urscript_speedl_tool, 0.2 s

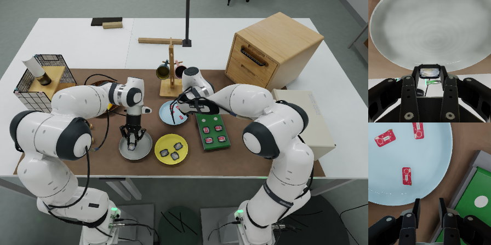R 48 983 683, 1 100 0, 84 0 54, 30. L -263 976 482, -12 76 -64, 99 2 -16, 37. Camera 1037, 1 85 53, 100 -2 0

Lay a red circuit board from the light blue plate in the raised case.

speedl(in_tool([0.058, -0.042, 0.001, 0.00, 0.00, 0.00]), a=5) # right
rq_move(170) # right
speedl(in_tool([-0.006, 0.028, -0.042, -0.45, -0.01, -0.53]), a=5) # left
rq_move(255) # left
